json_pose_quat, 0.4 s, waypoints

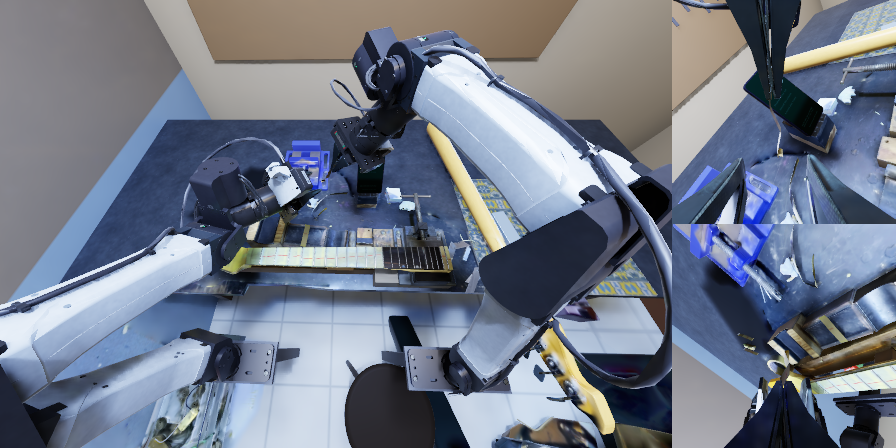R 370 14 232, 12 54 -83, -73 -52 -44, 3. L 347 71 203, 64 -73 -23, -74 -51 -44, 40. Camera 35 0 570, 49 3 -87, 3 -100 -2
{"right": {"position": [0.370, 0.014, 0.232], "rotation": [0.283, -0.869, 0.402, 0.063], "gripper": 0.003}, "left": {"position": [0.347, 0.071, 0.203], "rotation": [0.118, 0.619, -0.481, 0.609], "gripper": 0.040}}

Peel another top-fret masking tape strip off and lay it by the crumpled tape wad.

{"right": {"position": [0.370, 0.014, 0.231], "gripper": 0.000}, "left": {"position": [0.358, 0.056, 0.199], "rotation": [0.120, 0.621, -0.479, 0.608]}}
